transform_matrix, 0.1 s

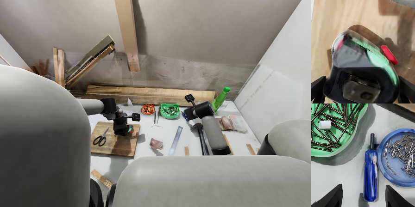R 489 -148 65, 48 20 -85, 39 -92 0, 41. L 386 249 56, -1 -5 -100, -98 -22 2, 70. Base. Camera 65 62 607, 70 0 -72, 0 -100 0
right matrix: 0.787 0.385 0.482 0.489 0.328 -0.923 0.202 -0.148 0.523 0.000 -0.853 0.065; gripper: 0.041
left matrix: 0.218 -0.976 -0.008 0.386 -0.975 -0.218 -0.049 0.249 0.046 0.019 -0.999 0.056; gripper: 0.070
base: 0.000 0.000 0.000

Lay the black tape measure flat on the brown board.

right matrix: 0.796 0.374 0.476 0.488 0.316 -0.927 0.200 -0.146 0.517 -0.009 -0.856 0.061; gripper: 0.042
left matrix: 0.214 -0.977 -0.013 0.384 -0.975 -0.213 -0.054 0.246 0.050 0.024 -0.998 0.046; gripper: 0.057
